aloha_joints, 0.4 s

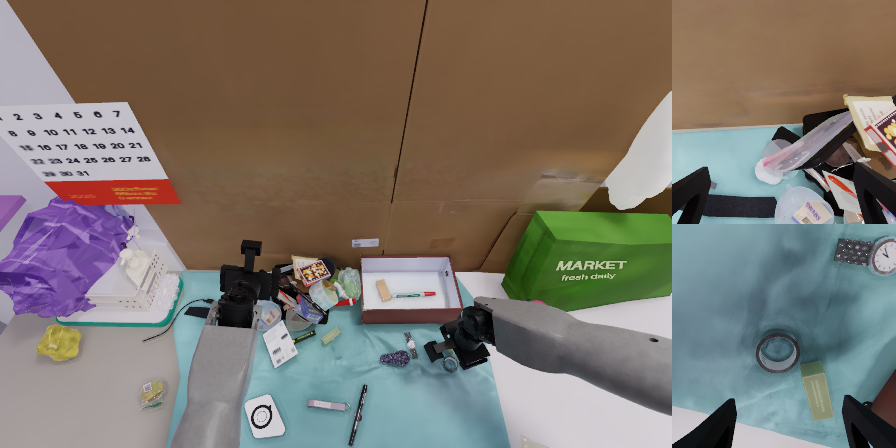R joints -43 -48 89 85 16 -22 51, 449 -248 83, -1 0 -100, 95 32 0, 64. L joints -6 8 -1 -99 -1 41 -1, 594 271 246, 79 8 -61, -2 -99 -15, 89. Torso joints -75. Base. Camera 158 60 968, 63 1 -77, 1 -100 -1
[-0.109, 0.132, -0.019, -1.728, -0.019, 0.708, -0.014, 0.99, -0.743, -0.846, 1.559, 1.475, 0.271, -0.389, 0.884, 0.72, -0.075, 0.000, 0.000, 0.000]

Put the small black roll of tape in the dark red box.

[-0.109, 0.132, -0.019, -1.728, -0.019, 0.708, -0.014, 1.00, -0.736, -0.844, 1.560, 1.472, 0.282, -0.384, 0.858, 0.72, -0.075, 0.000, 0.000, 0.000]
